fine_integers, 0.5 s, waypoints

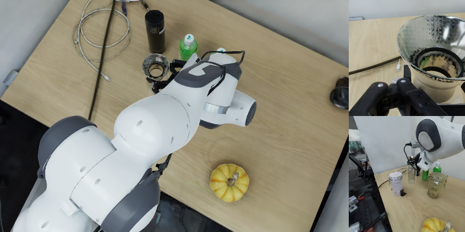R 531 -2 207, 21 88 -43, 97 -24 -2, 57. Camera 181 -193 1230, 23 8 -97, 35 -94 0
53074,-203,20739,-17480,-13442,-10822,5750

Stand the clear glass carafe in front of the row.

53715,-228,19921,-17444,-13535,-11138,1773
